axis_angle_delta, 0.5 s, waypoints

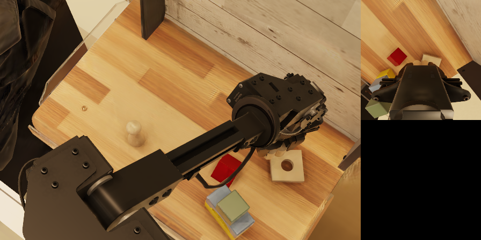R 314 -79 73, 1 0 -100, 77 -63 1, 26. Camera 74 -109 767, 27 19 -94, 59 -81 0

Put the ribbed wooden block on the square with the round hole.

position: 0.5 -1.9 -2.6; rotation: 0.15 0.23 -0.96 2.6; gripper: 0.0
